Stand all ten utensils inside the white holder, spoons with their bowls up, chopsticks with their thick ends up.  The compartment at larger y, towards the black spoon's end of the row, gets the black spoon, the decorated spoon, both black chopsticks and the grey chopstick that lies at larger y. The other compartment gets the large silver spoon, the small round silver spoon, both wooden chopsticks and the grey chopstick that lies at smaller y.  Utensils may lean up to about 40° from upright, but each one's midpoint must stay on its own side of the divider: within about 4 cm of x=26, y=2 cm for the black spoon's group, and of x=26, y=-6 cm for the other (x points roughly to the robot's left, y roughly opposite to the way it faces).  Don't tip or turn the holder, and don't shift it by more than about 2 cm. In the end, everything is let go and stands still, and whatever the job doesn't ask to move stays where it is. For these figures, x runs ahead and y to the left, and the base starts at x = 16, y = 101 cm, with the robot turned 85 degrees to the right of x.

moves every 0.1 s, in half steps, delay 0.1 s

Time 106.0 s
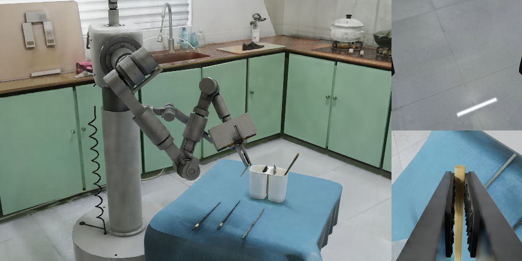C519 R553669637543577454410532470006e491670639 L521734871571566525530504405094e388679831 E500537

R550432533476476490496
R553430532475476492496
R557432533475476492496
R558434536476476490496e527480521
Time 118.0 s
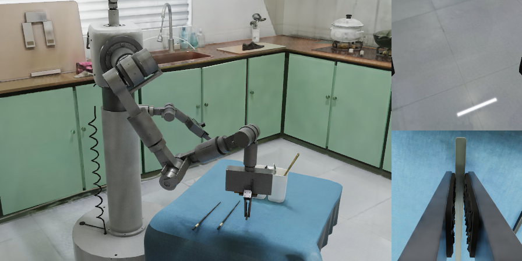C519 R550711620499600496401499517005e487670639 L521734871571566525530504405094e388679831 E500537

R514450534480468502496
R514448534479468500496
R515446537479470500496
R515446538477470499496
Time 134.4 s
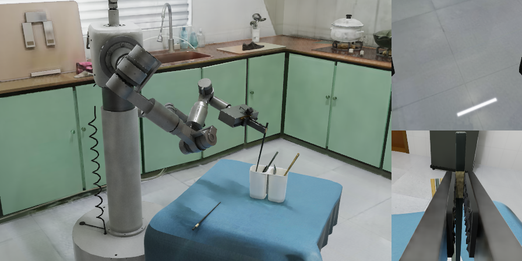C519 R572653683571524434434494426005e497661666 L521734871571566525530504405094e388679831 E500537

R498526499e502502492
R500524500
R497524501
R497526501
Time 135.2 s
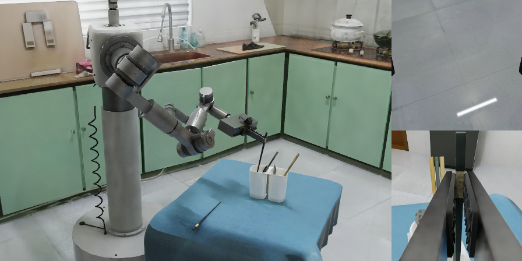C519 R572663683571524434434493426005e494664664 L521734871571566525530504405094e388679831 E500537

R498526499
R500524500
R500524500
R497514501500500500516
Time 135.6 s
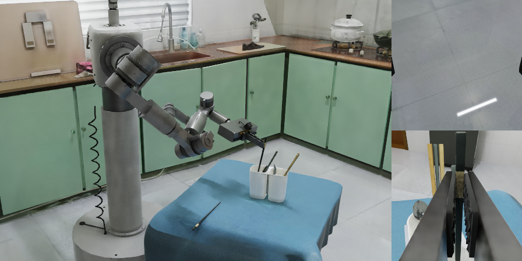C519 R572669683571523434433493426005e493665663 L521734871571566525530504405094e388679831 E500537

R497504501500500500516
R500500500502500501508e509496499
Re509496499
hold
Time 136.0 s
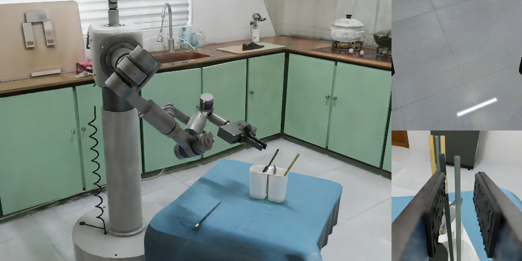C519 R572671684572524435434493425020e492665663 L521734871571566525530504405094e388679831 E500537

hold
R487486513
R472472527
R451454520506506502500
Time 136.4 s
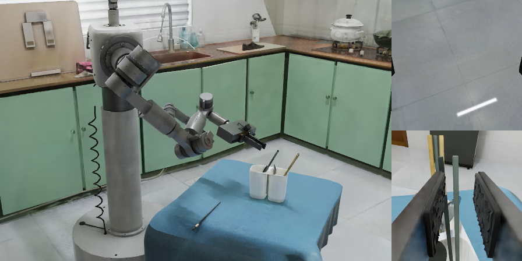C519 R570670684571525434434493425020e492665664 L521734871571566525530504405094e388679831 E500537

R437442505512510502500
R433442474523516501506
R433446449528522503506
R431444440530524504500
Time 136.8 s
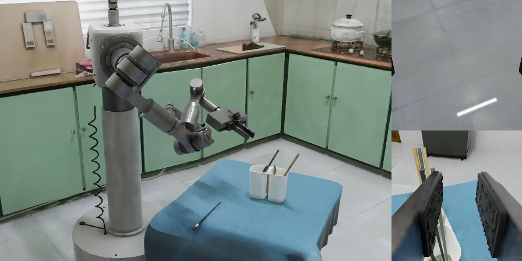C519 R556658683565534432428500431024e492663669 L521734871571566525530504405094e388679831 E500537

R461468466518514502500e490498511 Le500500500
R462468467518514502500
R468478475514510502500
R492492491504504499500e492500506
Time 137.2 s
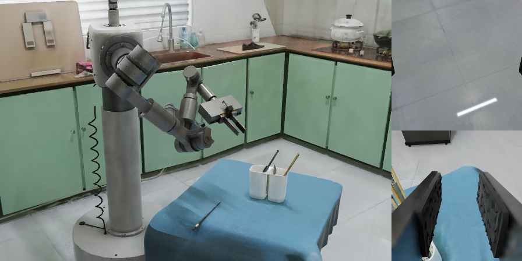C519 R547650673555545430419508442025e492662671 L521734871571566525530504405094e388679831 E500537

Re488504505
hold
hold
hold
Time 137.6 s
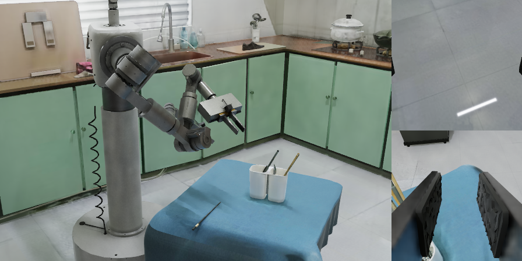C519 R546649673555546430419509442025e491662671 L521734871571566525530504405094e388679831 E500537

R500506500502500501500e496502499
R497524495508500507500e489506494
R494548487515502513500e480514491
R489572482522504518500e469520486
R482594477528506524500e460524481
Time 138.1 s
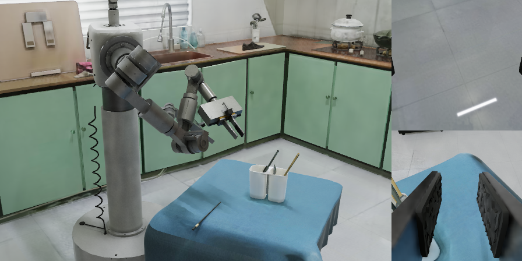C519 R545656672551555434418508444025e488664670 L521734871571566525530504405094e388679831 E500537

R473610472533510528500e451528476
R462618469538516527500e444530471
R450622465542520526500e439530468
R441622462544524525500e433530461
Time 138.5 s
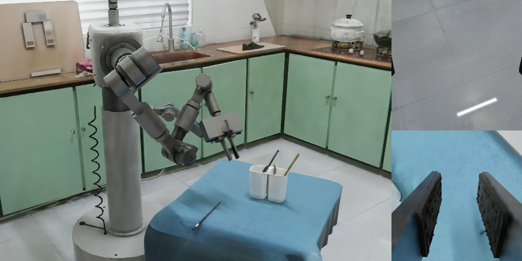C519 R539680666532579448412506454025e477669665 L521734871571566525530504405094e388679831 E500537

R434618457545532523500e429528458
R430608450544538521500e428524456
R427594445541540516500e424520454
R427580439538544512500e423516452
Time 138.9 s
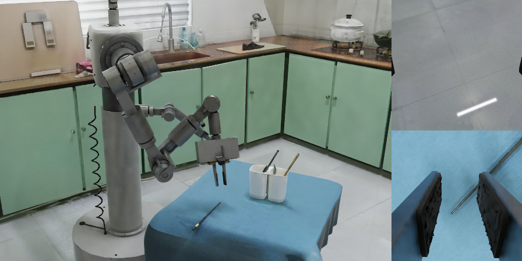C519 R525704657509596473402503479025e463675656 L521734871571566525530504405094e388679831 E500537

R432566432535548509500e428512449
R438552425528548505500e428508449
R444540421523546501500e430506450
R448528420518544497500e433502453
